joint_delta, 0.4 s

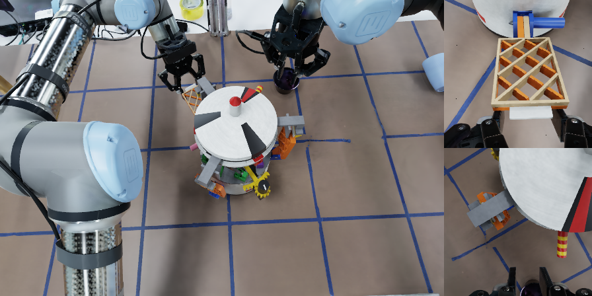R joints 99 -75 78 -93 -89 218, 572 -145 298, -1 0 -100, 49 87 0, 28. L joints -96 -147 -39 -111 71 150, 692 93 92, -47 -27 -84, -50 87 0, 53. Camera 171 -8 803, 42 2 -91, -4 -100 -4

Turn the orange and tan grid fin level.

R500500500500500500501 L494520547365460518499
